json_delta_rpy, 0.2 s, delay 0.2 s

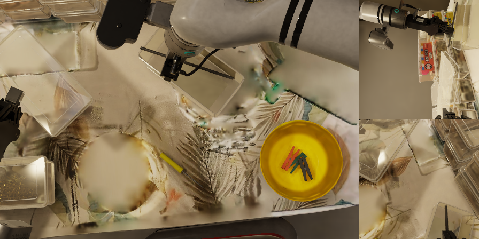R 373 16 84, 10 22 -97, 91 -41 0, 4. L 331 247 140, 88 -48 -3, -3 1 -100, 2. Camera 146 -45 856, 16 8 -98, -11 -99 -10

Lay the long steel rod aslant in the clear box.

{"right": {"position": {"x": -0.6, "y": -1.3, "z": -8.1}, "grip": 0.00}, "left": {"grip": 0.00}}
